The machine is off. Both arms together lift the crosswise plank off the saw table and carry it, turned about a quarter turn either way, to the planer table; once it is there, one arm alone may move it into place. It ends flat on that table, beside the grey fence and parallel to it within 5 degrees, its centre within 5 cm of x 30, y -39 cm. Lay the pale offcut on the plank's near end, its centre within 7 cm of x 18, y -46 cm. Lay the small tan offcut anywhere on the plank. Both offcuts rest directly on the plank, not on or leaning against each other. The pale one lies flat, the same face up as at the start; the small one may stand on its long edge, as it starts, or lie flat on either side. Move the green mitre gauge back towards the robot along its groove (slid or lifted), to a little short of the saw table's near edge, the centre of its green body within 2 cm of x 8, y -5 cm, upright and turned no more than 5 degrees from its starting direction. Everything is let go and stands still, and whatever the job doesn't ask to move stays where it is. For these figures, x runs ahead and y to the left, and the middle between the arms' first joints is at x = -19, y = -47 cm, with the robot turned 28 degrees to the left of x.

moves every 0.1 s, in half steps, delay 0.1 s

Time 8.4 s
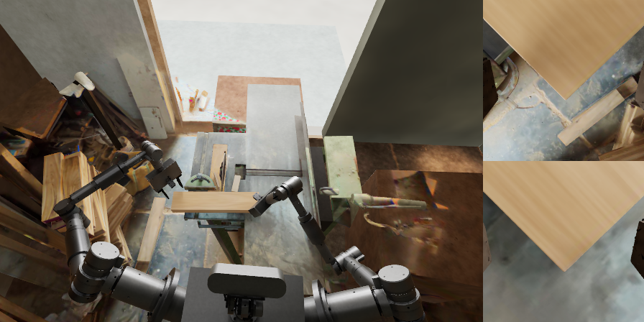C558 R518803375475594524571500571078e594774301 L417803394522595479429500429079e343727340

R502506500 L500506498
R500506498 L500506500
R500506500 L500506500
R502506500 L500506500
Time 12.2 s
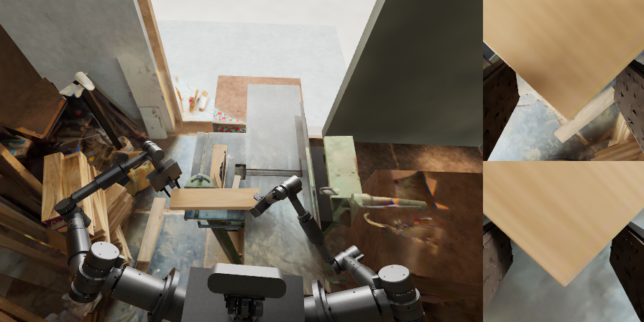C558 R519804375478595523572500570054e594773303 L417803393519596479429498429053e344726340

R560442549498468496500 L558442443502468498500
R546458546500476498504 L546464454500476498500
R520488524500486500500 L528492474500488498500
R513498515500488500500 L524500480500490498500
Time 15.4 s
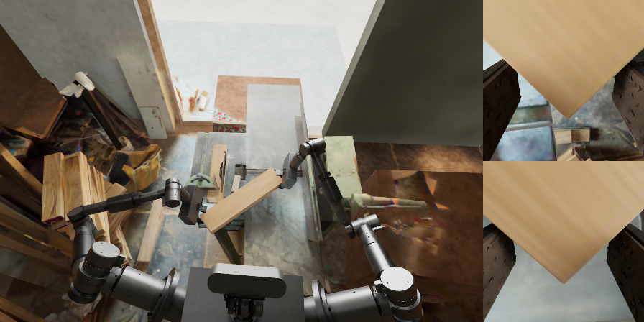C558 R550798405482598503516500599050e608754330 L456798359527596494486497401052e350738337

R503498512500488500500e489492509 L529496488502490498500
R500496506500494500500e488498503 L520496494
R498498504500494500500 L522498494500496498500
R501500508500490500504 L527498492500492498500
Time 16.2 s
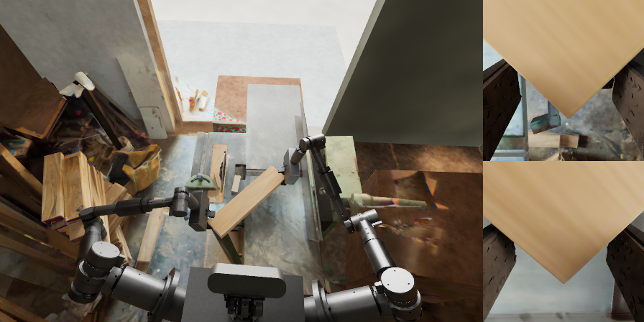C558 R553798410485599501504500600050e606750334 L465798353527596497497497400052e357743339

R503498510500490498500 L529498492502492498500
R501498510500490498500e486494505 L529498490502492498500
R498498504500492500500e486498501 L520496494502494498500
R498500504500492500500 L520498496502494498500
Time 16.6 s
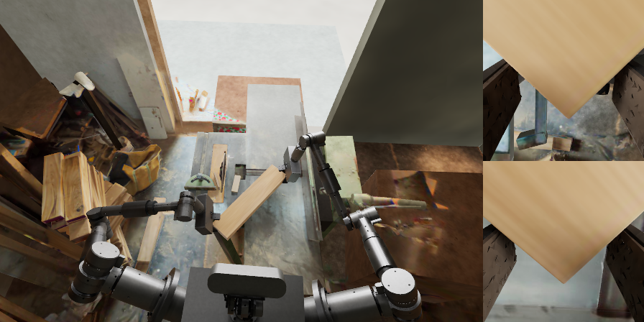C558 R555798412487599500498500600050e605748336 L470799350527596498503497400051e362746340

R500502506500492500500 L528500494502492498500
R501500508500490498500 L529498492500492498500
R501500508500490498500 L529498492500492498500
R501500508500490500500 L532498493502492498500
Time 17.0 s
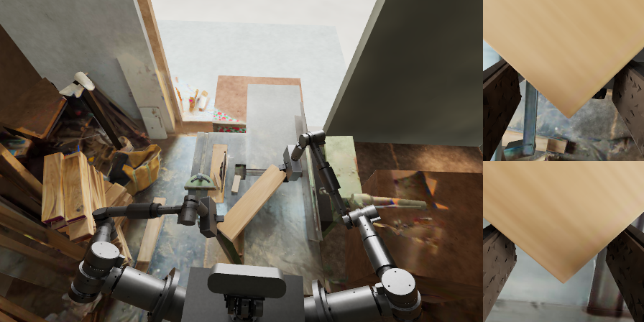C558 R556799414489599499493500600049e604746337 L475799348527596500508497400051e367748341

R503502508500490498500 L531498491502492498500
R501500508500490498500 L529500492502492498504
R501500508498490500500e484494505 L530500494502492498500
R500500504498494500500e484498501 L522498496502494498500
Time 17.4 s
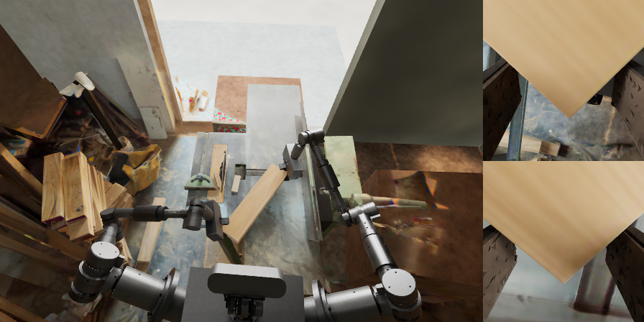C558 R557799417491600499486500599049e603744339 L480800345527596502515498401051e372750342

R498500502500494500504 L522498496500494498500
R498500504500492498500 L526498496500492498500
R498500506500490498500 L530498494502492498500
R500500506500490498500 L530498494502492498500
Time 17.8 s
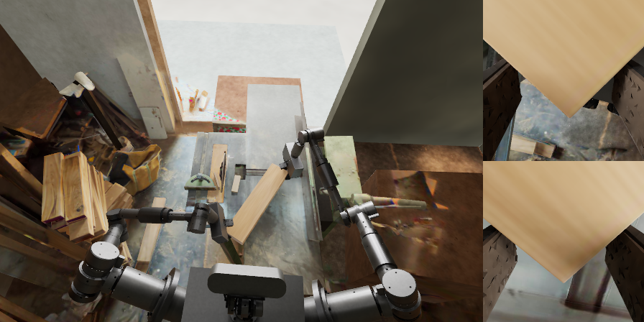C558 R558799418492600499481500598048e602743339 L485800343527596503519497402051e377752342

R500502506500490498500 L530498496502492498500
R500500506500490500500 L530500496502492498500
R500500506500490498500 L532500495502492498500
R500502506500490498500e484496501 L532498495500490498500
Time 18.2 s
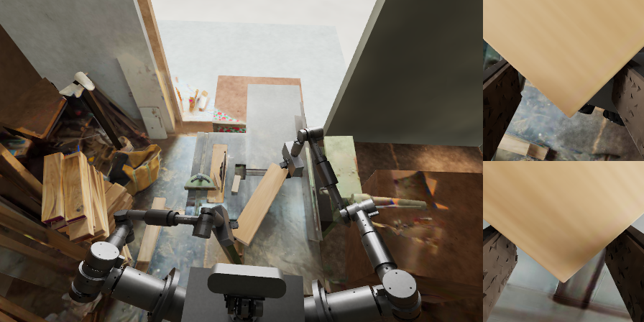C558 R559800420494600499475500597048e601742341 L490801341527596505525498403051e383754342

R498500502500494500500e486500499 L520496498
R496500500500494500500 L520498498502494500500
R498502502500492498500 L526500496502492500500
R500500504500490498500 L530498496502492498500
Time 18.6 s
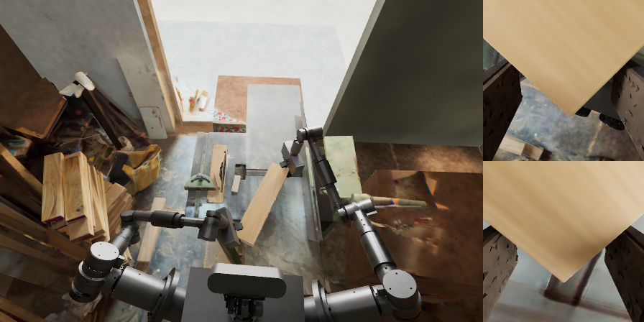C558 R559800422496600499471499596048e599741341 L495801339526596506529498404050e389756342

R500500504500490500500 L530498498502492498500
R498500504500490500500 L530500498502492498500
R498502504500490498500 L530500496500492498500
R498502504500490498500e482496501 L530498496500492498500
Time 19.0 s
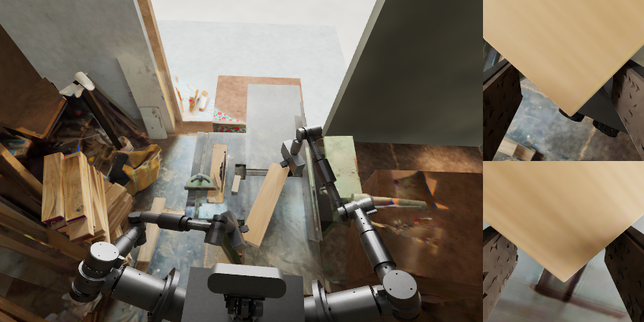C558 R560801423498600500465499594048e598739342 L501802337526596507535498406050e396757341

R500502504500490498500e484496501 L530498498502490498504
R496500500498494500500 L520498500502494500500
R498500500498494500504 L520498500502496500500
R498502500500492498500 L526500500502492498500
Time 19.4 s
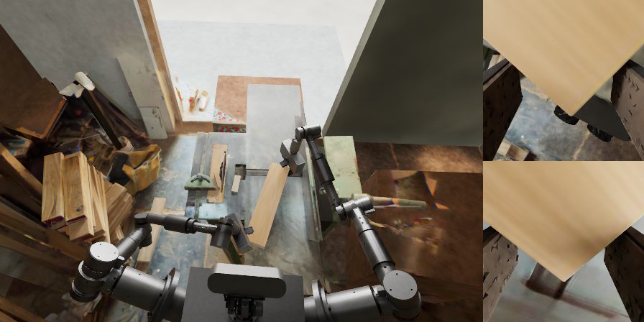C558 R561801425499600500460500592047e596738342 L506802335526596509539498408050e402758340

R498502502500490498500 L528500498502492498500
R500502502500490498500 L528500498502492498500
R498502502500490498500 L530500500500492498500
R498504502500490498500 L530500500500492500500
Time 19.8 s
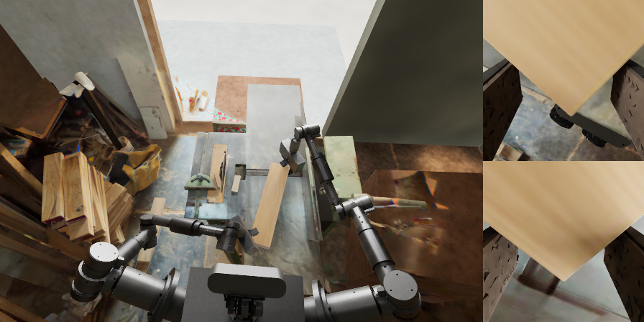C558 R561801426501600501455500589047e596738343 L511803333525596510544498410050e407759339

R500504502500490498500e488504497 L530500498502490500500
R500502502500492500500e486504495 L530498498502490498500
R498502498 L518498501
R496502498500494498500 L518500503502494500500
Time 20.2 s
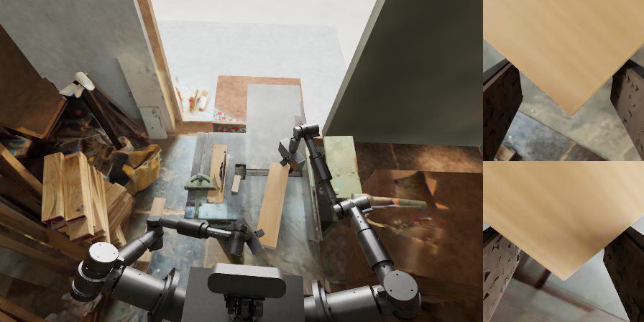C558 R561801428502600502450499587046e594737343 L517803332525596512549498413050e414759337

R498506500500490498500 L526502502502492500500
R498506500500490498500 L530502500500492498500
R498506500500492498500 L528502500502492498500
R500504500500492498500 L528502500502492500500
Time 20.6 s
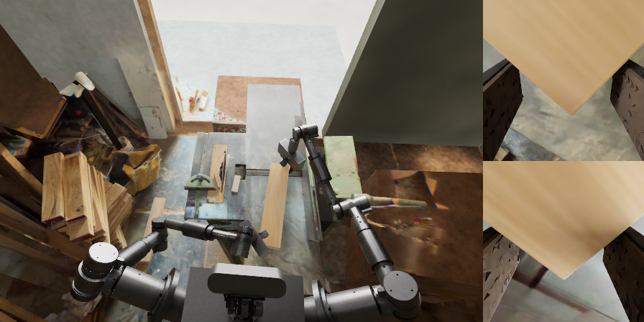C558 R561802429504600504446499584046e593737343 L522804331524596513553498415049e419759336

R500504500500490498500 L530502502502492500500
R500506500500492498500 L528502500502492498500
R498506500500492498500 L526502500500492498500
R498504498 L518500503
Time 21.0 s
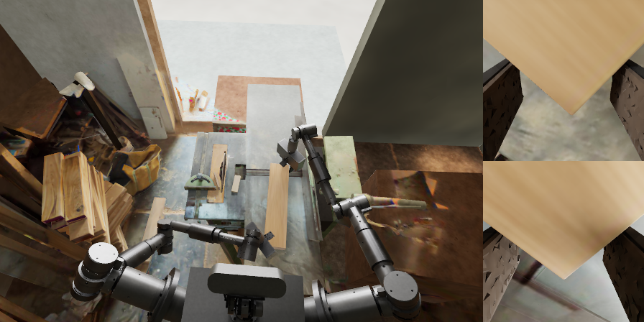C558 R561803430505600505441499580046e593737343 L527805330523596514558498419049e425759334

R500506498500494500500 L516502503502494500500
R498508498500494500500e489508493 L518506505502494500500
R498508498500494500500e487508493 L520504502502494500500
R498508496500494500500 L518504503502494500500
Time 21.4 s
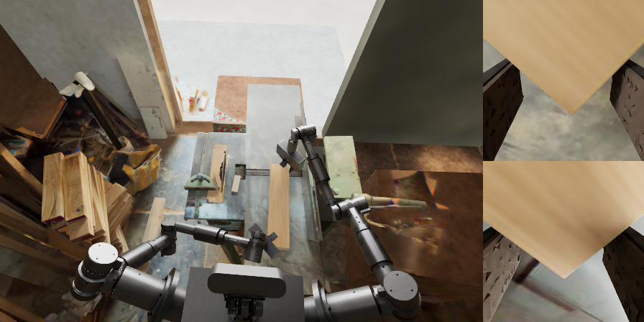C558 R561804430506600506438499578046e592738342 L531806329522596515561498421049e428759333

R500506496 L516502503
R500506498500496498500 L514502505502496498500e509488509
R498506498 L512502505e507486513
R498506496498496500500 L510502505502496500500
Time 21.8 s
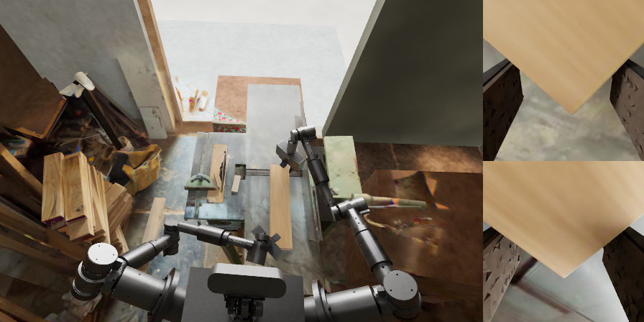C558 R561805431507600507435499576046e591739342 L534808329522596516563498423049e431758332

R498504496 L510502505
R500504496500496500500 L508502505500496500500
R500504498 L508500505500496500504
R498504496e488502497 L506500505e505488512
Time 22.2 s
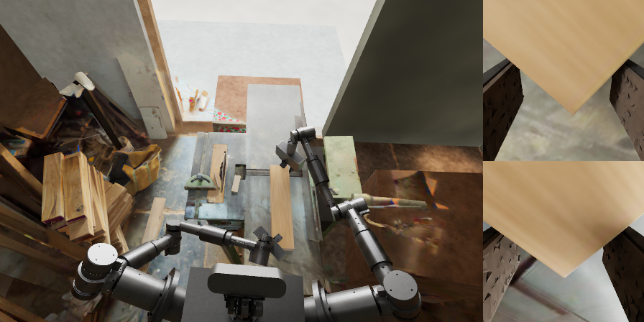C558 R561806431507599508434498575045e591739342 L536808328522596516564498424049e433757333

R498506496e486502497 L502502506e499488516
R498506496 L501502508
R498506494 L501504508
R498506496 L500504506
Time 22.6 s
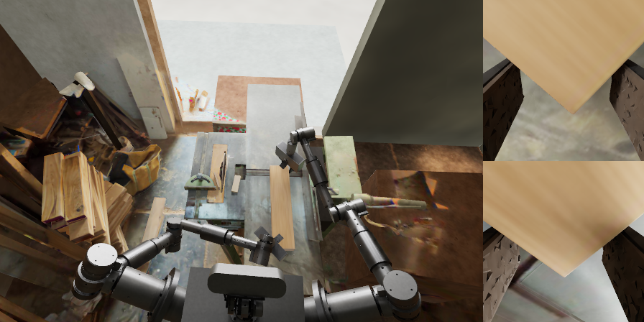C558 R561807431507599508434498575045e590740341 L537809328522596516565498424049e434755334

R500508496 L500504506
R498506496 L500504506e497492512
R498506496 L500504506e497490514
R498506496 L501502508
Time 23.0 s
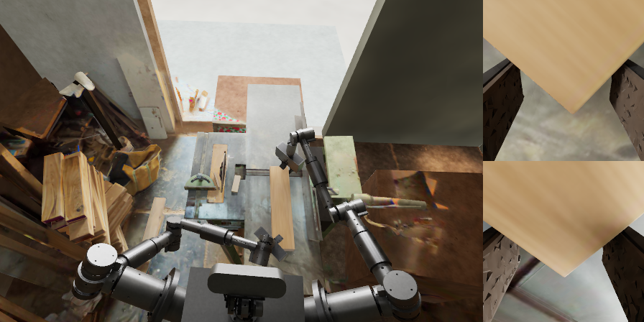C558 R561808431507599508433499575045e590740341 L537810328522596516565498424049e434755335

R498506496 L501504508
R500506494 L500504506
R500506496 L500504506
R498506496e488500497 L500502506
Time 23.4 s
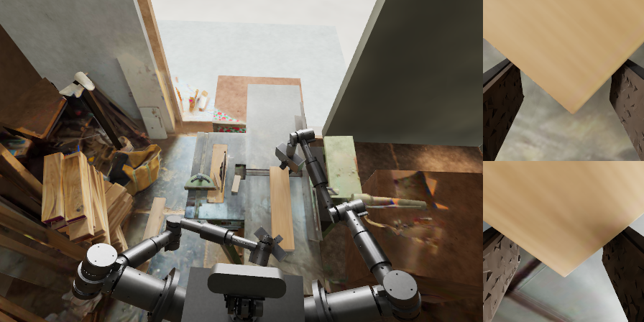C558 R561809431507599508434498575045e590740341 L537812328522596516565498424048e434754335

R498502496 L500500506
R498502494 L501500508e499492510
R498502496 L501498508e499492510
R498500496 L499498508
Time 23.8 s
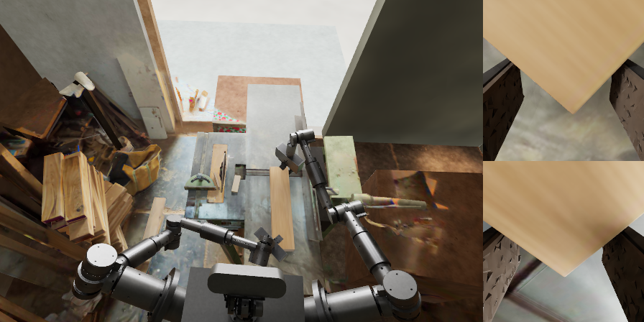C558 R562809431507599508433498575045e589740340 L537812328522596516565498424048e434754336

R498500496 L498500506
R498502496 L500498506
R498500496 L500498506
R498500496 L498500506
R500506500498498500514 L500500502502498500514
R498510506498498500513 L500500496502498500511
